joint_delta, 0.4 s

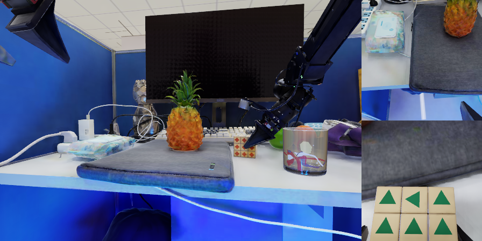R joints 0 130 98 -36 -40 -59, 506 -199 37, 27 64 -72, 91 -41 -3, 75. L joints -55 35 33 -33 -37 -21, 216 187 200, 85 -19 -49, -22 -97 -1, 88. Camera -40 -9 123, 100 1 -4, 1 -100 -1

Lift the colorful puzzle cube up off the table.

R499500505499505503465
